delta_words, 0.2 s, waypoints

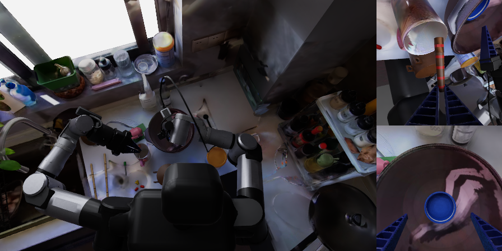R -69 1135 393, -23 90 37, 87 2 50, 102. L -214 1057 259, 71 68 -17, 54 -38 75, 11. Camera 1263, 1 94 34, 100 -2 0

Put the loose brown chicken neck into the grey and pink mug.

R left 1 tipaway 0 open 1 L left 2 down 28 away 1 ccw 1 tipleft 1 close 11
